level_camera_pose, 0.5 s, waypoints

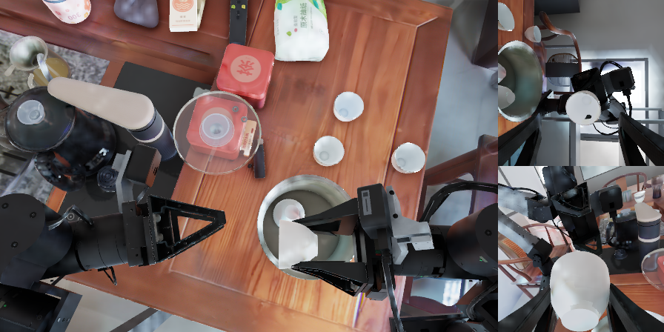R 67 399 3, -99 13 4, 8 31 95, 47. L -41 397 30, 98 10 19, 11 -99 -1, 71. Camera 630, 1 97 24, 100 -1 0
R517600251401513504508531595047 L490599258598510519511401499071

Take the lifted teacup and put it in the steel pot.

R520603252407533513532564570041 L484603277578545543547412505072
